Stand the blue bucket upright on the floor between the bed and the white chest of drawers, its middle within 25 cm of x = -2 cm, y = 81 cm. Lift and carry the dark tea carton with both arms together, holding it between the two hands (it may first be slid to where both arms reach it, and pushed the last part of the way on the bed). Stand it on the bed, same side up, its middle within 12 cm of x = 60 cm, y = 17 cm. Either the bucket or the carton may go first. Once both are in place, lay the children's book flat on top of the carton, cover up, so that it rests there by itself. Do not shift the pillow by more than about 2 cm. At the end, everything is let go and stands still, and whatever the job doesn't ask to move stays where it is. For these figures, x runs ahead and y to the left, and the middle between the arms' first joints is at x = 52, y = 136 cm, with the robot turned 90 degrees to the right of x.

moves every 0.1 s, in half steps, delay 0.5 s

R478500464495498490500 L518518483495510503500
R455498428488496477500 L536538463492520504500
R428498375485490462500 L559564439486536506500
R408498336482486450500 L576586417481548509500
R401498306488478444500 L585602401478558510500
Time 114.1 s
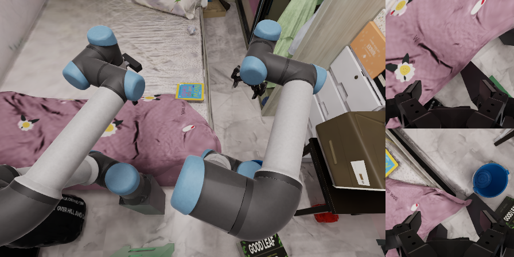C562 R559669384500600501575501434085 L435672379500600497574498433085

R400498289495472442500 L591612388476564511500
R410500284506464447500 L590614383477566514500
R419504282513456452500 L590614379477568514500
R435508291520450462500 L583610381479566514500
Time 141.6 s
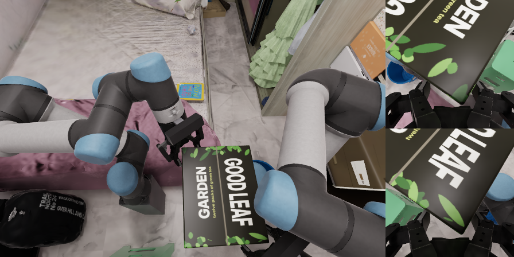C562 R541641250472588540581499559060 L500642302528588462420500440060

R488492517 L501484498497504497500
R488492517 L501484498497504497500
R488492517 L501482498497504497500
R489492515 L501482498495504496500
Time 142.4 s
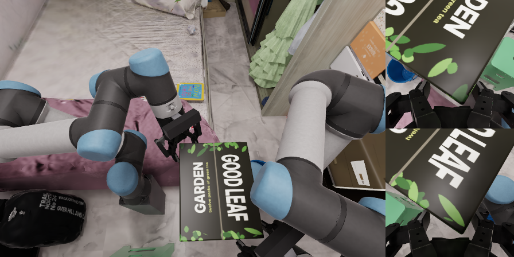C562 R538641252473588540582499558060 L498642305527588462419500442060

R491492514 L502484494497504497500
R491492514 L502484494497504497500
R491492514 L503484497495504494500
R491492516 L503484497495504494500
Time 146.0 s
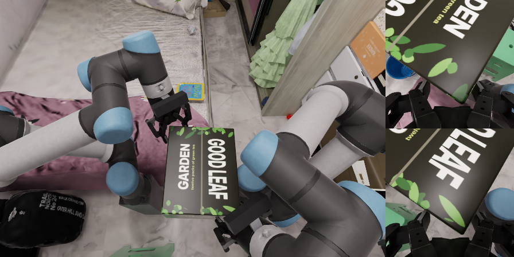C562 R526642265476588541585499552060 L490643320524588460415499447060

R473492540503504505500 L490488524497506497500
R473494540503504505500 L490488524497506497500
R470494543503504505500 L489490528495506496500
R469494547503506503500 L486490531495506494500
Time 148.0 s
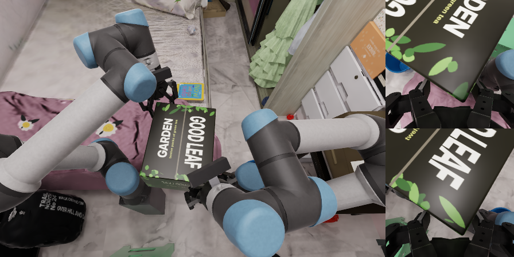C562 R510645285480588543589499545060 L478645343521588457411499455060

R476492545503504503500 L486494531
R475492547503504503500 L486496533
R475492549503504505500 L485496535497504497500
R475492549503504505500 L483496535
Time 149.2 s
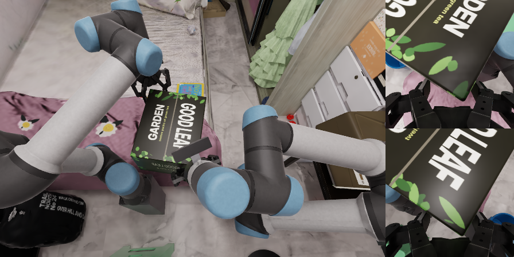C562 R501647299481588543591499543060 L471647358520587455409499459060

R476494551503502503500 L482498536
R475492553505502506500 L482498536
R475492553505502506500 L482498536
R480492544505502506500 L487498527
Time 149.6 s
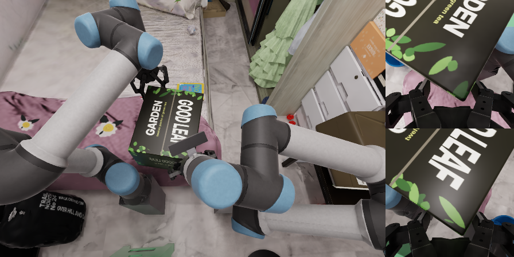C562 R498648303481588544591499542060 L468647362520587455409500459060

R480492544503502503500 L487498527
R482492545 L485498527
R481492549 L484498531
R480492550 L484498533
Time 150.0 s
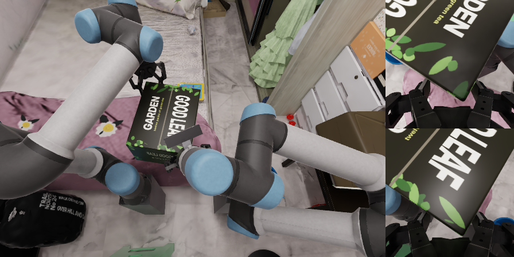C562 R496648308481588544591499542060 L466648367520587455409500459060

R480492552505502504500 L481500534
R479492554505500504500 L481500534
R479492554505500504500 L481500536
R479492554505500504500 L481500536
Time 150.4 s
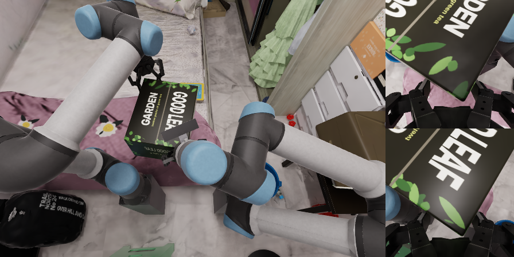C562 R494649312481588544591499542060 L464648372520587455409500459060

R482492545505502504500 L485498527
R484492545505502506500 L485498527496498499500
R484492545503500505500 L485500527
R485492550 L485500529
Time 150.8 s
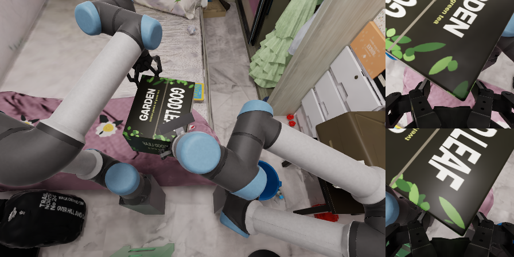C562 R491650317481588543591499542060 L461649376520587455409500459060

R484492554 L482500530499496497500
R483492555505500504500 L482500532
R483492555505498504500 L481502534
R483492555505498504500 L483502535498496499500
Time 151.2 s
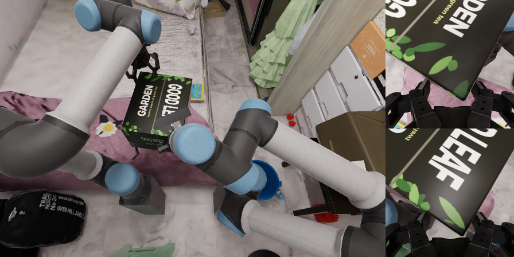C562 R489651322480588544590499543060 L459650381520587455409500458060

R483492555505498504500 L482502536
R486490546505500504500 L487500527
R485490548505500504500 L487500527
R487490548505500504500 L485500527497496497500
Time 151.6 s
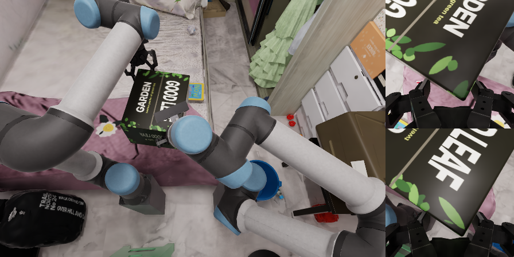C562 R487652327480588543590500544060 L456650385521587456410500457060

R487492550505498504500 L484502531
R485492554505498504500 L482502532
R485492556505498504500 L483502535497496497500
R485492556505498504500 L483502535498496499500
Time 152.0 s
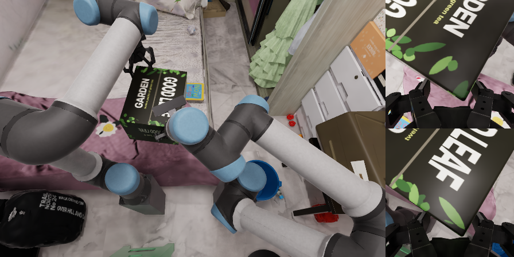C562 R486653332479588542589500545060 L454651390521587456410500456060

R485492556505498504500 L483502535498494499500
R485492556505498504500 L483502535
R488490546505498504500 L488502526
R490490547505498504500 L488502526499496497500
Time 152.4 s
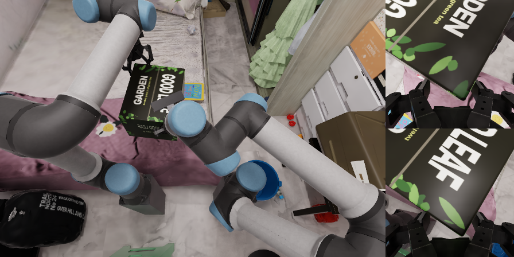C562 R484654337478588542589500547060 L451652394522587456411500455060

R489492549505496504500 L487502527
R490492551505496504500 L485502529499494497500
R489492555505496504500 L484504533498494499500
R489492557505496504500 L484504533498494499500
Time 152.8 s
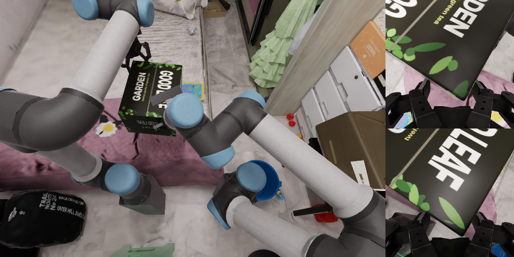C562 R483655342478588542588500548060 L449653399523587457412500453060

R489492557505496504500 L483504535498494499500
R489492557505496504500 L483504535496494499500
R489492557505496504500 L483504535497494497500
R490490547505496504500 L488502526
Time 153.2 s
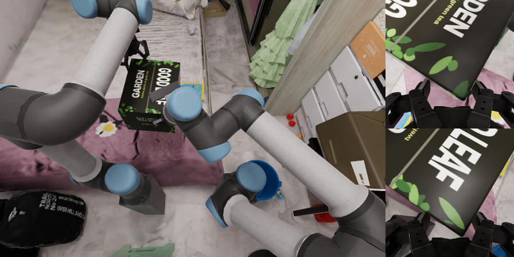C562 R482656346477588541587500550060 L447654403524587457413500451060

R490490547505496504500 L489502524499496497500
R489490549505496504500 L489504524499494497500
R490492551505496504500 L487504527499494497500
R489492555505496504500 L487504529498494499500
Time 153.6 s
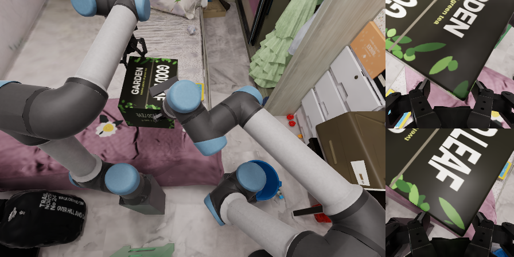C562 R480657352476588540585500552060 L444655408525587458414500449060

R491490558505494504500 L486504531498494499500
R490490560507494504500 L486506531498492499500
R490488560507494504500 L486506531498492499500
R490486560507494504500 L486506533499492497500
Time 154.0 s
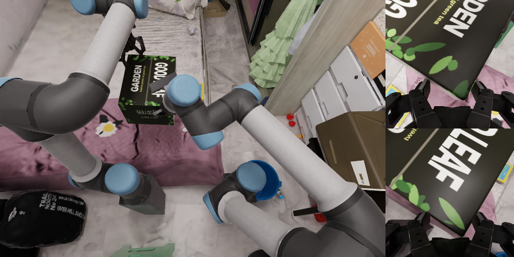C562 R479658357475588539584500554060 L442656412526587458415500447060

R491484550507496504500 L490504524497494497500
R491484550507496504500 L490504524497494497500
R491484550507496504500 L490504524497494497500
R490484553507494504500 L490504526499494497500
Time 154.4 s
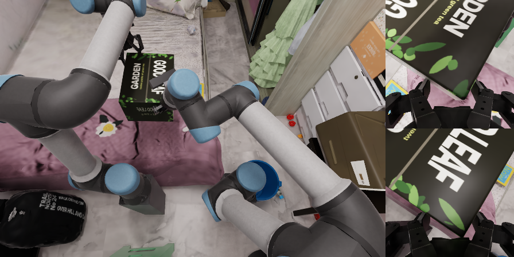C562 R479660362474589538583500556060 L440658416527587459417500444060

R491484558507494504500 L489506528499492497500
R490484560507492504500 L489506530499492497500
R490484560507492504500 L489506530498492499500
R490484560507492504500 L490506532498492499500
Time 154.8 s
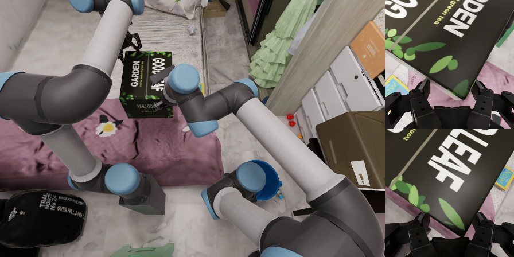C562 R478662367473589537581500558060 L437659420528587460419500442060

R490484560507494504500 L490506532498492499500
R491482550507496504500 L493504523499494497500
R491482550507494504500 L493504523499494497500
R492482552507494504500 L493504523499494497500
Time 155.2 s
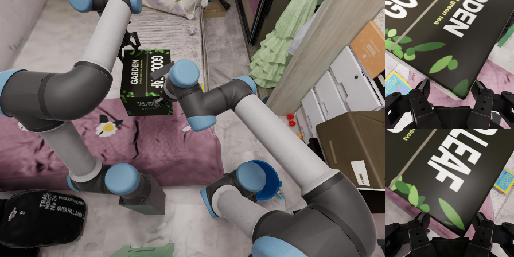C562 R477663372472589536579500561060 L435660423530587461420500440060

R492484554507494504500 L494506525497492497500
R491484558507492504500 L493506529497492497500
R490484560507492504500 L493508529497492497500
R492484560509492505500 L493508529499492497500
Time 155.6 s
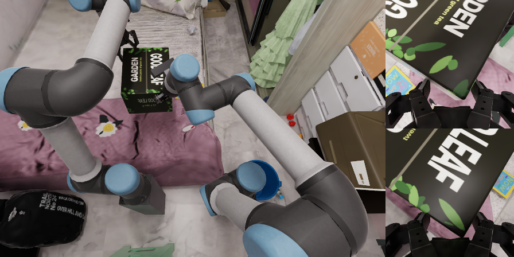C562 R477664377470589535577501563060 L433662427530587462422500437060

R492484560509492505500 L491508529499492497500
R491484562509492505500 L492508531499490497500
R490482551507494504500 L495504524499492497500
R490482551507494504500 L497504524499492497500
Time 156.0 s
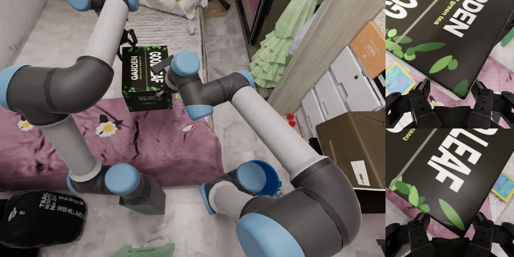C562 R477666382469589534576501566060 L431663431532587463424500435060

R490482551507494504500 L497506522499492497500
R492484554507492504500 L497506524499492497500
R491484556509492505500 L496508526499492497500
R492484558509492505500 L496508528497492497500
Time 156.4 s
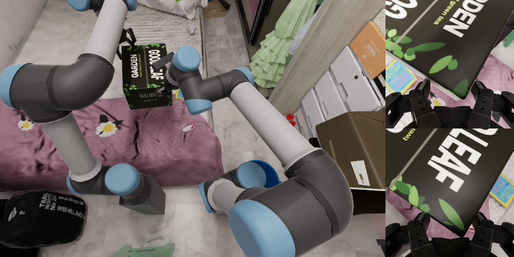C562 R476667388468589533573501568060 L429664435533587464426500432060

R492486560509492505500 L495508530497492497500
R492486560509492505500 L495508530497492497500
R490486560507492504500 L495508530499492497500
R491482550507494504500 L499506523499494497500
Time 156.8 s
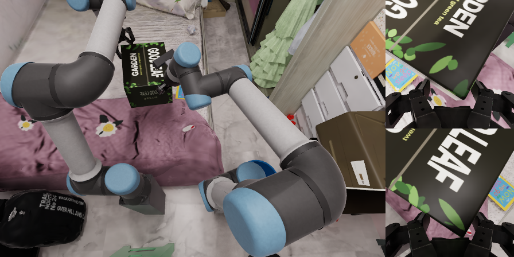C562 R476669392467589532571501570060 L427666438534587465429500430060

R491482550507492504500 L500506521499494497500
R490484551507492504500 L500506521499492497500
R492484554506492506500 L499508523499492497500
R491486558508492507500 L498508527499492497500
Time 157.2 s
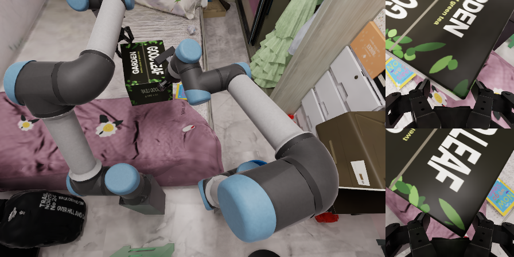C562 R476670398466588531569501573060 L426667442535587466431500427060

R491486558508492507500 L498510527499492497500
R490486560509490505500 L499510529499492497500
R490486560509490505500 L499510529499492497500
R490486560509490505500 L499510529499490497500
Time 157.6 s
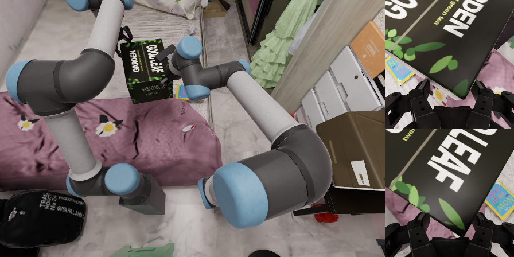C562 R476672402465589530566501575060 L424669445536587467433500425060

R491482550507492504500 L502506521499492497500
R491482550507494504500 L502506521497492497500
R491484550507492504500 L504508522497494495500
R490486551507492504500 L503508524499492496500
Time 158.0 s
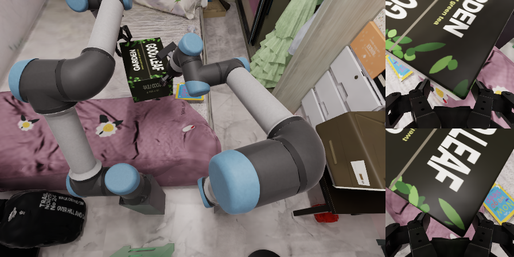C562 R476674408463588529564502577060 L423671448537587469436500423060

R489488555509492505500 L502510526499492496500
R489488557509492505500 L502510528499492497500
R489488557508490507500 L502510528499492497500
R488488559508490507500 L502512528499492497500
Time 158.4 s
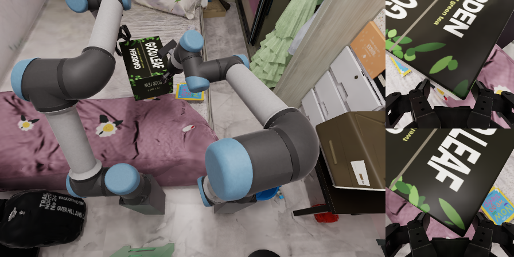C562 R475675413462588528561501579060 L421672452538588470439500421060

R488488559506490506500 L502512528499492497500
R489484549507492504500 L506508523499494496500
R490484547507492504500 L506508523499494496500
R490484547507492504500 L507508523499494496500
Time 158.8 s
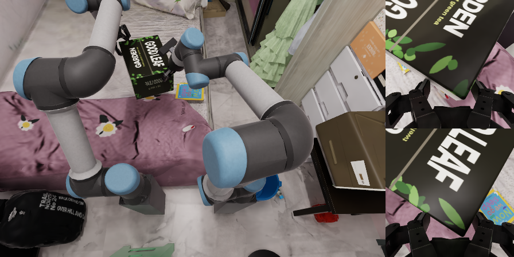C562 R475677418461588527559501581060 L420674455539587471442500419060

R489486551507492504500 L507510525499492497500
R490488553506492506500 L506510527499492497500
R489490555506490506500 L506512529499492497500
R489490555506490506500 L506512529499492496500
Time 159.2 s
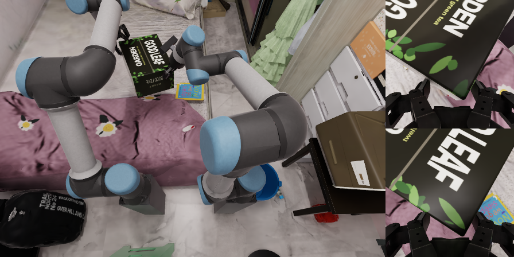C562 R475679423459588526556502583060 L418676458540587473444500417060

R489490555506490506500 L506512529499492496500
R487492555507490504500 L506512529499492496500
R488488545507492504500 L508508521499494496500
R488488545507492504500 L508508521499494497500
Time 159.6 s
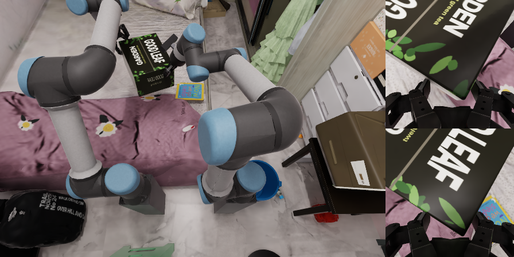C562 R476681428458588525554502584060 L417678461541587474447500415060

R488488545506492506500 L507508523499494497500
R487490548506492506500 L509510526499494497500
R486492552506492506500 L508512528499494496500
R486492552506492506500 L508512528499492496500
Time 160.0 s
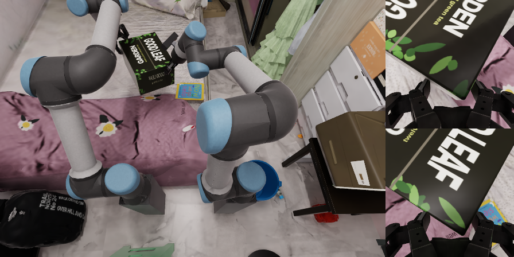C562 R476683433457587523550502586060 L416680464542587476450500413060

R485492554506490506500 L508514528499492496500
R487492555506490506500 L508514528499492496500
R487492555506490506500 L510514530499492496500
R486488544507492504500 L512508523499494497500
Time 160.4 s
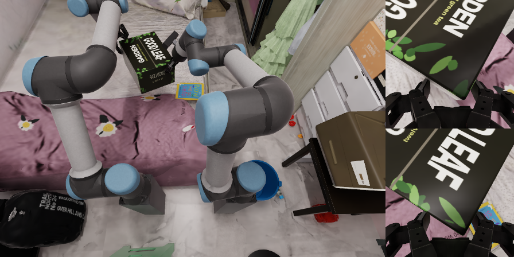C562 R476685438456587522548502588060 L415682467543587477453500412060

R486488544507492504500 L511508524499494497500
R486490544507492504500 L511510524499494497500
R486492546506492506500 L511512526499494496500
R485494548506490506500 L511514526499494496500
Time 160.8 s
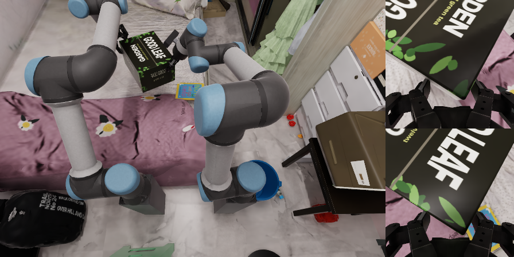C562 R476687443455587521545502589060 L414684470544587478456500410060

R485494550506490506500 L512514529499494496500
R484494552506490506500 L512514529501494496500
R484494552506490506500 L512514529501494496500
R484496552506490506500 L512514529501492496500
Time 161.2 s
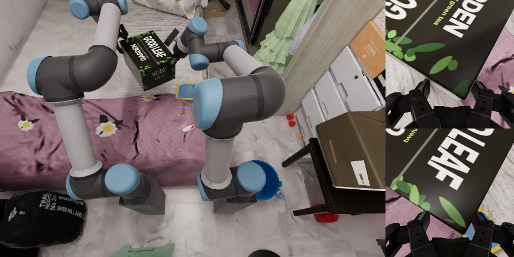C562 R476689448454586520543502590060 L414686473544587479458499409060

R485490541506492506500 L514510523499494496500
R485490541506492506500 L514510523499494496500
R485492541505492506500 L516510524499494496500
R485494543505492506500 L515512528499494496500
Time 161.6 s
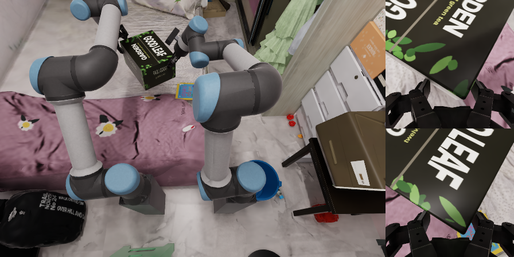C562 R476691453453586519540502592060 L413689476545587481461499408060

R483496547505492506500 L514514529501494496500
R483496549506492506500 L514514529501494498500
R483496549506490506500 L514516529501494498500
R483496549506490506500 L514516529501494496500
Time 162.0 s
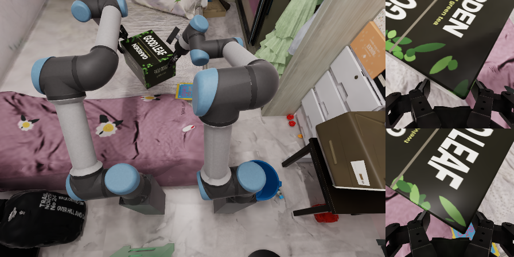C562 R476694458451585518537501593060 L412691479546587482464500407060

R483496549506490506500 L516516530499494496500
R484492539505492506500 L516510524499496496500
R484492539505492506500 L518510524499496496500
R484492539505492506500 L518512524499496496500
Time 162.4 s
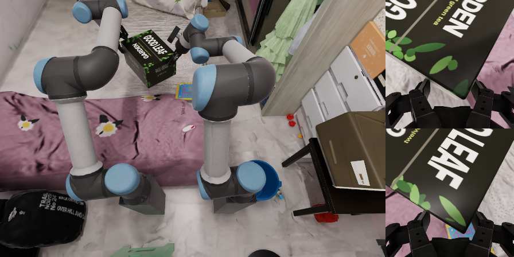C562 R476696462450585517534502594060 L412694482546587484467500406060

R483494543506492506500 L517514526501494496500
R482496545506492506500 L516516528501494496500
R481498547506490508500 L516516530501494496500
R481498547506490508500 L518518531501494496500
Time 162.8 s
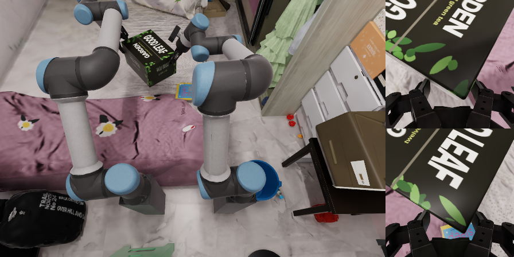C562 R476699467449585515531502595060 L411696485546587485470500405060

R481500549504490508500 L518518531501494496500
R481500549505490506500 L518518531501494496500
R480494538505492506500 L518512524
R481494536505492506500 L520512525499496496500
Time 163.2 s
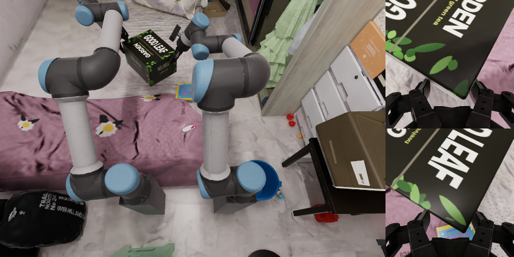C562 R476701472448584514529502596060 L411699487547587486472500404060

R481494536506492506500 L520512525499496496500
R481496540506492506500 L521514527499494496500
R481498542506492506500 L521516527501494496500
R480500544504492508500 L520518529501494496500
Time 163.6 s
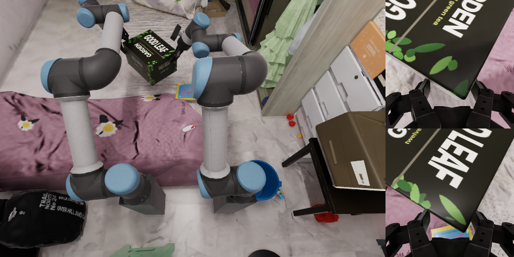C562 R476704477447584513526502597060 L410702491547587488475500403060

R480500544504492508500 L520518529501494496500
R480502546504490508500 L520518529501494496500
R480502546504490508500 L520518531501494496500
R478502544505490506500 L522520530501494496500
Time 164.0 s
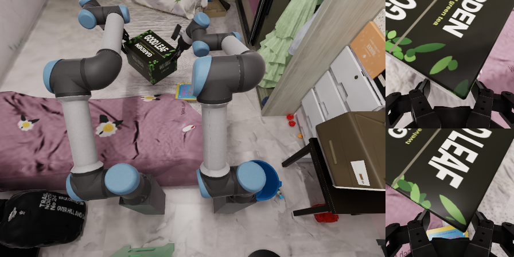C562 R476706481446584512524502597060 L410704493547587488477499403060

R478502544506490506500 L522520530501494496500
R478502544506492506500 L522520530501494496500
R478502544506492508500 L524520530501496496500
R478504544504492508500 L524520530501496496500
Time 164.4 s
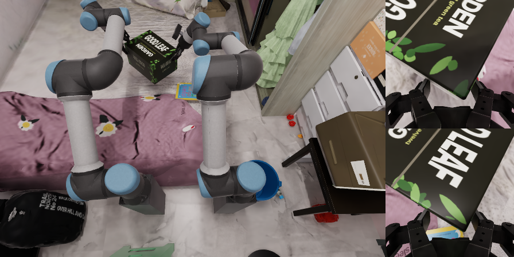C562 R476710486445583510521502598060 L410707496548587490481499402060

R479504542504492508500 L524522530501496496500
R479504542504490508500 L524522530501496496500
R479504542504490508500 L526522531501494496500
R479504542504490508500 L526522531501496496500
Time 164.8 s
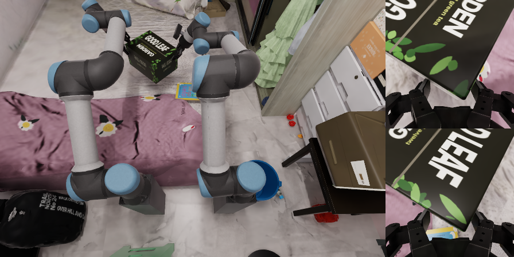C562 R476713491444583509518502598060 L410711499548587492484499401060

R479504542504492508500 L528522532501496496500
R479506540504492508500 L528522532501496496500
R479506540504492508500 L530522530
R479508540504492508500 L530522530501496496500
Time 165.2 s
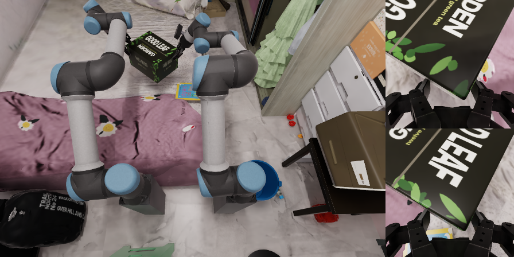C562 R477717496443582507515502599060 L410714502548587493486499401060

R479508540504492508500 L532522531
R479508540504492508500 L532524531501496496500
R479506540504492508500 L534524531501496496500
R480508538504492508500 L535524530503496497500
